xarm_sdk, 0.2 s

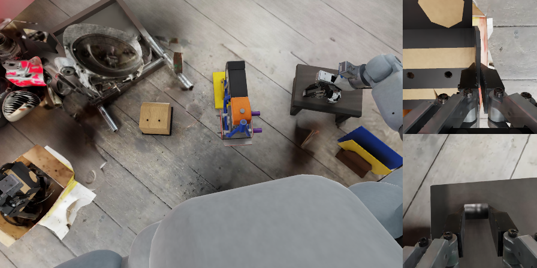R 435 -473 147, 20 45 -87, 92 -40 0, 25. L 238 552 320, 9 -9 -99, -79 -62 -1, 4. Camera 102 32 1203, 24 -5 -97, -22 -98 0
right.set_servo_cartesian([434.6, -473.5, 147.5, 179.9, -29.6, 66.3])
right.set_gripper_position(208)
left.set_servo_cartesian([237.6, 552.1, 319.5, -179.4, -7.2, -51.9])
left.set_gripper_position(34)

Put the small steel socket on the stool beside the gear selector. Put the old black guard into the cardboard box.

right.set_servo_cartesian([434.4, -473.4, 147.4, 180.0, -29.6, 66.3])
right.set_gripper_position(0)
left.set_servo_cartesian([229.7, 581.1, 300.0, -179.9, -6.9, -46.4])
left.set_gripper_position(0)
